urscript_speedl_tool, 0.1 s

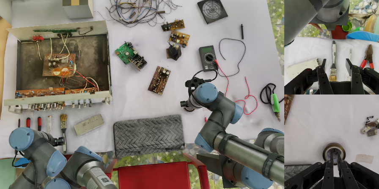R 244 1183 183, 0 100 0, 99 0 12, 11. L -388 1091 -7, 1 100 -7, -99 0 -16, 48. Camera 1222, 0 98 20, 100 0 0

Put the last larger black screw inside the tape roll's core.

speedl(in_tool([-0.121, -0.002, -0.181, 0.00, 0.00, 0.00]), a=5) # right
rq_move(109) # right
speedl(in_tool([0.000, 0.000, 0.000, 0.00, 0.00, 0.00]), a=5) # left
rq_move(115) # left
